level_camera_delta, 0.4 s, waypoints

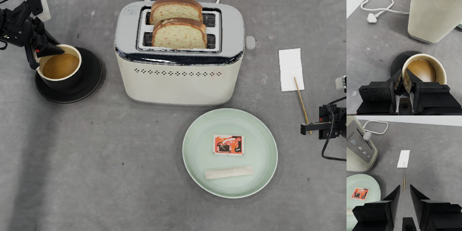R 291 597 309, -6 74 67, 99 0 10, 24. L -267 624 487, 55 81 20, 34 -1 -94, 10. Camera 703, -1 89 45, 100 1 0

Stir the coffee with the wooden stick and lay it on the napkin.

R500500500500500500501 L502502509501500496490
